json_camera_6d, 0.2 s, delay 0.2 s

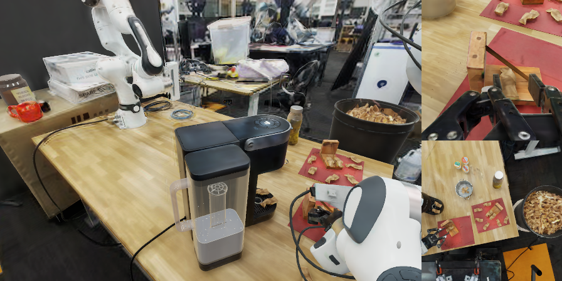R 335 205 599, 24 3 97, 97 7 -24, 38. Camera 542, -2 -87 -50
{"arm": {"position": [0.335, 0.205, 0.599], "rotation": [0.074, -0.997, 0.014, 0.968, 0.068, -0.243], "gripper": 0.038}}

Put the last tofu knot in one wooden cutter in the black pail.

{"arm": {"position": [0.335, 0.217, 0.612], "rotation": [0.080, -0.996, 0.029, 0.966, 0.071, -0.247], "gripper": 0.039}}
